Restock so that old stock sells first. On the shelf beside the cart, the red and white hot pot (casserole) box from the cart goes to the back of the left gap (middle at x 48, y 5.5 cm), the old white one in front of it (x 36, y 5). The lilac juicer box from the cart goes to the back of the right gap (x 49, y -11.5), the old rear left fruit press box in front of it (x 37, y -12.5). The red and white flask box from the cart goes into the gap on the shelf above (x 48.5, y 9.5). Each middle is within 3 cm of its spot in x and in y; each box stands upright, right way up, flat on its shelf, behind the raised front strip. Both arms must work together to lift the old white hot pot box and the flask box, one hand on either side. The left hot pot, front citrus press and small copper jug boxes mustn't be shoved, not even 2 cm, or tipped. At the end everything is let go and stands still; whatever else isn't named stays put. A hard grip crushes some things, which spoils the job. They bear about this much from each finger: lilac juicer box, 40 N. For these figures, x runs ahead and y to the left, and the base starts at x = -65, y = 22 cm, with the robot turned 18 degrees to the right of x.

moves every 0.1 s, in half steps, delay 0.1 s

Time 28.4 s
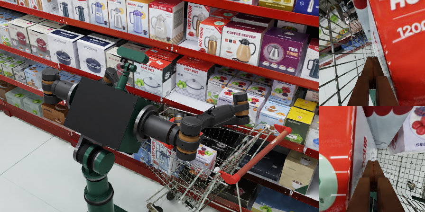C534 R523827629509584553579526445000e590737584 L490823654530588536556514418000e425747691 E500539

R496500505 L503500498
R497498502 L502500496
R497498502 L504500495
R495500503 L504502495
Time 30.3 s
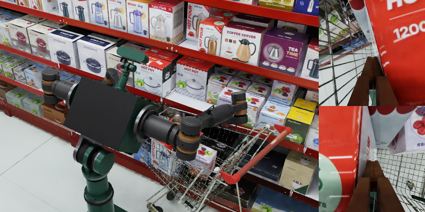C534 R522828630511585551579524444000e589736585 L491823654529588537557516419000e426747689 E500539

R497408495 L501410487497502499500
R494396506499498503500 L499398498496502498500
R488402515497498502500 L494408506494502499500
R483400525495498503500 L487408516493500500500
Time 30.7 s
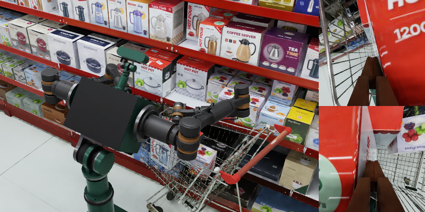C534 R522814628510586549579523443000e590727585 L491811653528589536557515419000e427741691 E500539

R476396533494498502500 L481406525490498499500
R475394538494498502500 L479404530489498498500
R472394538492498503500 L478404532488500501500
R474394537492498503500 L478404532488500501500
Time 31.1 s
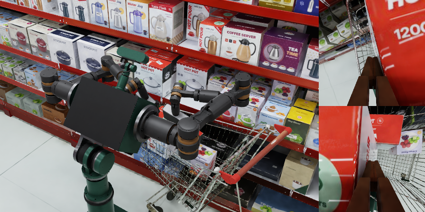C534 R517794633508590544580520443000e587712585 L486791658527592530558509419000e421732698 E500539

R472396538492498503500 L479404530489498498500
R477406537492498503500 L483412528492498498500
R483416535494498502500 L487420528493498500500
R493422536 L497428528496498498500
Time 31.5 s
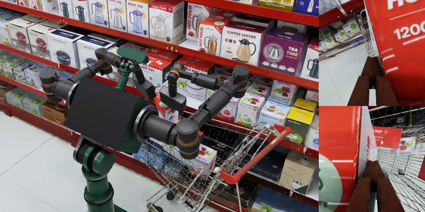C534 R513771641507593536581516443000e582701587 L481771665525594522559503419000e414722704 E500539

R499426539502498499500 L506430530498498497500
R513422552503496498500 L518422541502496496500
R525414563506494498500 L526414550506494494500
R529410565508494497500 L532412551506494494500
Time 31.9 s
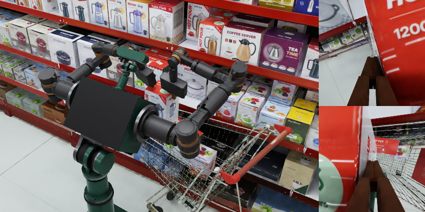C534 R515755650507593536583514446000e579695587 L483755673526594522561502421000e411713705 E500539

R529410565508494497500 L532412551506494494500
R518436548506496498500 L523436535504494495500
R508460531 L515460519
R502480513 L507482507
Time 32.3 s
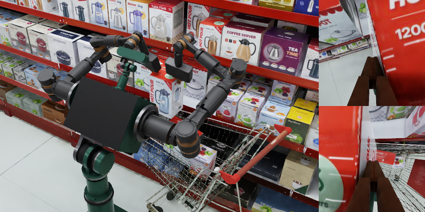C534 R521741662508591540585515449000e577690586 L488740683528592527565502424000e410705704 E500539

R496492505 L503494501
R497498502 L502498496
R496496501 L502498496
R494496502
R495498503
R497496502
R497496502
R501498512 L507500507
R507498522 L514502517
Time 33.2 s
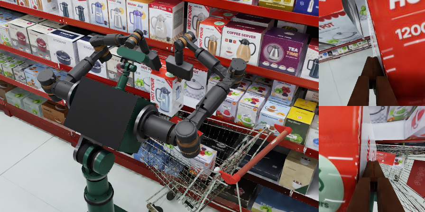C534 R522739663509591540585514449000e576690586 L489739684528592527566503424000e410704703 E500539

R508500526 L516502521
R508500526 L514502522
R508500526 L514502522
R508500526 L514502522
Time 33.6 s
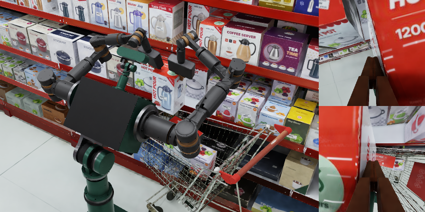C534 R524740667509591540585515449000e576691588 L491739689528592528565503424000e410704703 E500539

R508500526499498503500 L514502522
R508500526 L516502521
R502498518 L509500511
R504498517 L509500511498500501500
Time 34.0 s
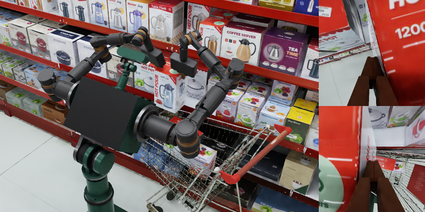C534 R527740673508591540585515449000e575693589 L494739694528592528565502424000e411705704 E500539

R507498524 L514502517
R508498526 L516502521
R508500526 L516502521
R508500526 L516502521497500499500
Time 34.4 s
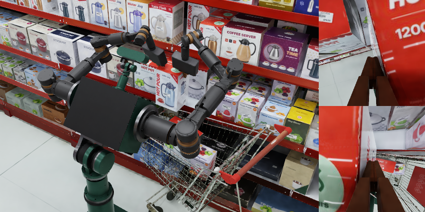C534 R530741678508591540585515450000e573694591 L497740699528592527566502425000e411705703 E500539

R508500526498500501500 L515502519
R508500526 L515502519
R507498524 L515502519
R507500524 L515502519
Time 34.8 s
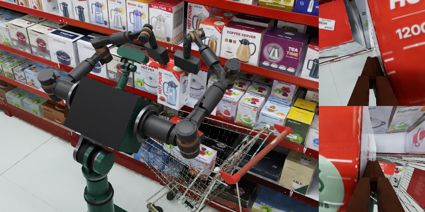C534 R532741682508592539585514449000e571695593 L499740703528592526566502425000e412706703 E500539

R508500526 L515502519
R508500526 L515502519
R508500526 L518502519
R509500525 L518502519
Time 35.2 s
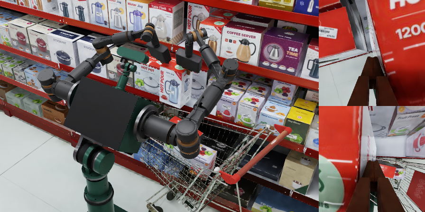C534 R535742687507592539585514449000e569696595 L502741708528592526566502425000e414706702 E500539

R509500525 L517502518
R508500526 L517502518497502499500
R508500526 L518502519
R502498518 L512500511
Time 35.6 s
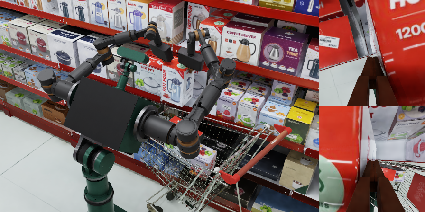C534 R539742693507592539585514449000e566697597 L505742714528593525566501425000e416706700 E500539

R504498517 L511502509
R507500522 L514502514
R509500525499500503500 L518504517
R509500525 L518504517
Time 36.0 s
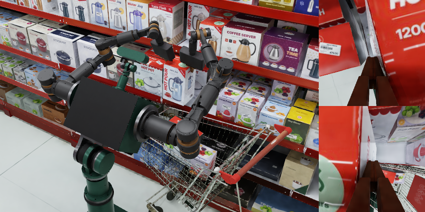C534 R541743696507592539585514449000e564697599 L507742717528593525566501425000e418707698 E500539

R508502526 L518502517
R508502526 L518502517
R509500525 L518504517
R507500522 L516502513
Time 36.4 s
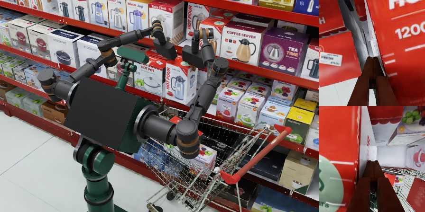C534 R544744701507592538585515449000e559698601 L510743722528593525566501425000e421707694 E500539

R503502519 L516504509
R504502517 L516504509
R501512512 L511514505
R494522506 L506524498
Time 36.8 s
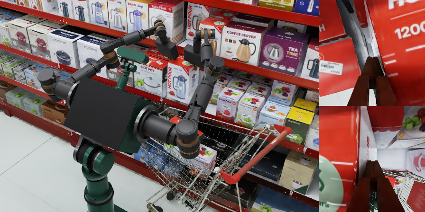C534 R547745705507592538585515449000e554698603 L513745726527593525566501425000e425707690 E500539

R495524503 L502528496
R497520502 L502524496
R495520503 L504522495
R495522503 L504524495
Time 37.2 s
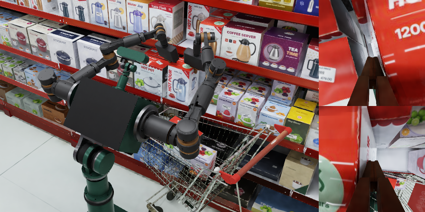C534 R547750706507592538585515449000e556701604 L513750726527593525566501425000e424710692 E500539

R494516502 L504518495
R494508502 L502510496
R494506502 L501508494
R494506502 L503508493
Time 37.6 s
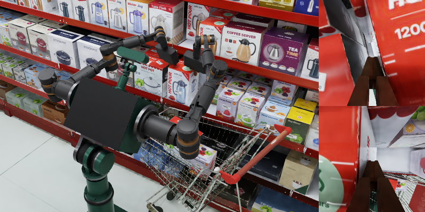C534 R547754706507592538585515449000e557703604 L513754726527593525566501425000e424713694 E500539

R497504502 L504508495
R495504503 L504508495
R494502502 L502504496
R494498502 L501500494
